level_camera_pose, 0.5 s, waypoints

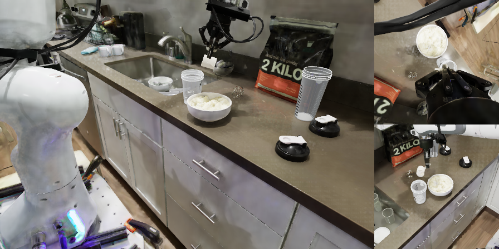R 83 212 861, -25 97 1, -97 -25 7, 3. Camera 432, 0 51 86, 100 0 0
R521553465475597501403475507003

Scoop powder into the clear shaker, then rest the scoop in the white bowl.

R518552468474597503404474511000
